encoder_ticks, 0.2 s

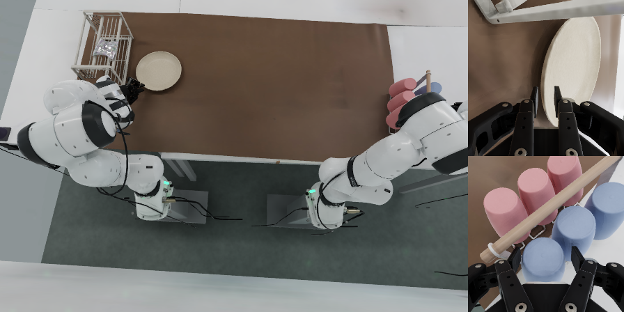R joints -21 6 -47 -118 37 101 -122, 322 -805 153, 39 44 -81, 66 -75 -9, 71. L joints -1 -14 15 -160 -98 149 46, 445 489 45, 67 -35 -65, 57 -30 76, 23. Camera -222 12 1168, 30 1 -95, 5 -100 0
1805,2116,1516,710,2471,3195,663,71,2041,1888,2223,231,933,3740,2572,23

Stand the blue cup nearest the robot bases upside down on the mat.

1811,2104,1518,698,2469,3203,665,72,2073,1746,2215,168,1099,3766,2408,24
